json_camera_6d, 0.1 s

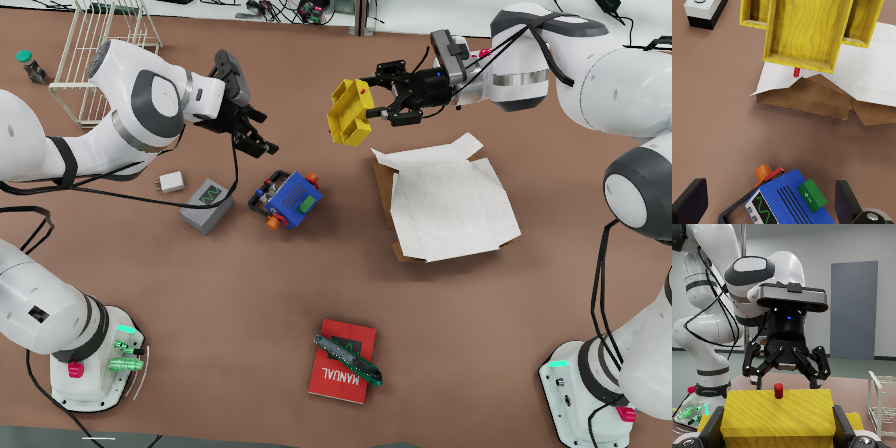R 54 -245 956, -98 18 -10, -20 -89 42, 73. L -135 -183 1007, 65 19 74, 33 80 -50, 88. Camera 1110, 1 -43 -90
{"right": {"position": [0.054, -0.245, 0.956], "rotation": [0.013, -0.428, -0.904, -0.205, -0.886, 0.417], "gripper": 0.073}, "left": {"position": [-0.135, -0.183, 1.007], "rotation": [0.685, -0.571, -0.453, 0.335, 0.798, -0.501], "gripper": 0.088}}

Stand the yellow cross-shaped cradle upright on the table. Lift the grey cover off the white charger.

{"right": {"position": [0.054, -0.245, 0.956], "rotation": [0.014, -0.429, -0.903, -0.205, -0.885, 0.418], "gripper": 0.033}, "left": {"position": [-0.106, -0.200, 0.981], "rotation": [0.625, -0.513, -0.589, 0.258, 0.847, -0.465], "gripper": 0.088}}
